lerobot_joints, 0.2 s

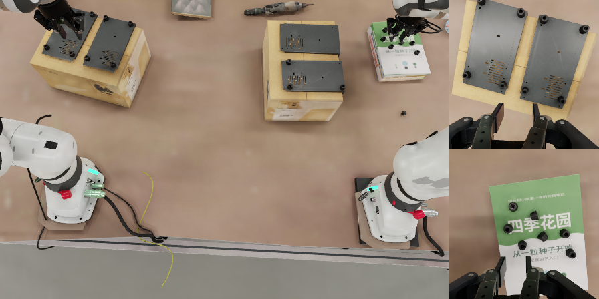R joints -2 16 -3 -124 0 139 -3, 559 -569 122, -1 -2 -100, 0 -100 2, 32. L joints -9 -30 5 -148 3 118 -6, 378 509 294, 0 0 -100, 2 -100 0, 44. Camera -278 22 1205, 33 1 -94, 5 -100 1
{"right_j1.pos": -1.5, "right_j2.pos": 15.6, "right_j3.pos": -2.8, "right_j4.pos": -123.6, "right_j5.pos": -0.1, "right_j6.pos": 138.5, "right_j7.pos": -2.9, "right_grip.pos": 36, "left_j1.pos": -9.1, "left_j2.pos": -29.6, "left_j3.pos": 5.0, "left_j4.pos": -147.8, "left_j5.pos": 3.3, "left_j6.pos": 117.9, "left_j7.pos": -6.3, "left_grip.pos": 51}

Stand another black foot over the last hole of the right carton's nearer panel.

{"right_j1.pos": -2.9, "right_j2.pos": 18.0, "right_j3.pos": -2.4, "right_j4.pos": -122.4, "right_j5.pos": 1.5, "right_j6.pos": 139.9, "right_j7.pos": -6.1, "right_grip.pos": 37, "left_j1.pos": -9.1, "left_j2.pos": -29.6, "left_j3.pos": 5.0, "left_j4.pos": -147.8, "left_j5.pos": 3.3, "left_j6.pos": 117.9, "left_j7.pos": -6.3, "left_grip.pos": 50}
